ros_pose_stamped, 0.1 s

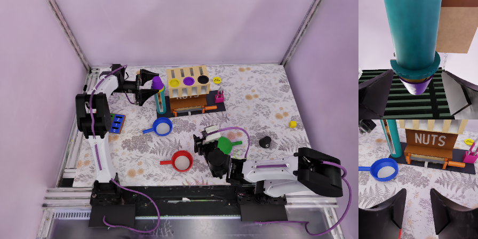R 216 -53 165, 94 32 -10, 32 -95 0, 41. L 442 134 219, 4 -98 -17, 100 4 1, 80. Camera -180 15 967, 50 2 -86, 0 -100 -2
right_pose: {position: {x: 0.2159, y: -0.0529, z: 0.1647}, orientation: {x: -0.733, y: -0.121, z: -0.660, w: 0.109}}
right_gripper: {position: 0.0413}
left_pose: {position: {x: 0.4419, y: 0.1338, z: 0.2194}, orientation: {x: 0.533, y: 0.550, z: -0.442, w: 0.466}}
left_gripper: {position: 0.0802}

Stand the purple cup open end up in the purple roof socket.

right_pose: {position: {x: 0.2159, y: -0.0528, z: 0.1648}, orientation: {x: -0.733, y: -0.121, z: -0.660, w: 0.109}}
right_gripper: {position: 0.0403}
left_pose: {position: {x: 0.4391, y: 0.1340, z: 0.2303}, orientation: {x: 0.526, y: 0.542, z: -0.455, w: 0.472}}
left_gripper: {position: 0.0792}
